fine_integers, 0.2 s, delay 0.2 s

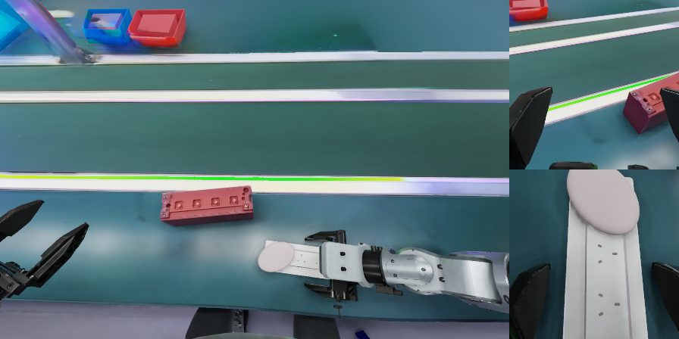R 124 -92 11, 3 72 -70, 100 -6 -2, 75. L 150 287 175, 90 -33 -28, -33 -94 3, 82. Camera 109 2 456, 42 5 -91, 7 -100 -3
12443,-9235,1114,-18108,-16896,-7495,7489,15002,28734,17546,23190,-3754,17289,8180

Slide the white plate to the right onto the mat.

12621,-9465,547,-18164,-16980,-7556,2873,15002,28730,17552,23190,-3759,17290,8180
